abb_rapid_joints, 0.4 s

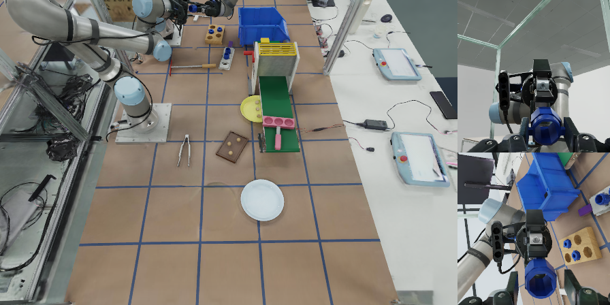R joints 125 -110 144 -187 -72 80, 253 60 343, 52 73 -44, -26 -36 -90, 50. L joints -83 -116 -110 -169 48 -153, 272 89 329, -52 -74 43, -81 58 0, 40. Camera 427 -1124 998, 0 50 -87, 100 -1 -1
T_ROB_R: MoveAbsJ [124.6,-109.8,144.1,-187.1,-72.1,79.6], vmax, fine, tool0;
T_ROB_R: g_MoveTo 50.0;
T_ROB_L: MoveAbsJ [-83.2,-115.6,-110.3,-169.1,48.1,-153.1], vmax, fine, tool0;
T_ROB_L: g_MoveTo 39.6;

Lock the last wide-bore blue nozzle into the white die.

T_ROB_R: MoveAbsJ [125.6,-107.5,143.5,-189.1,-73.0,80.1], vmax, fine, tool0;
T_ROB_R: g_MoveTo 50.1;
T_ROB_L: MoveAbsJ [-83.2,-115.6,-110.3,-169.0,48.1,-153.1], vmax, fine, tool0;
T_ROB_L: g_MoveTo 0.0;
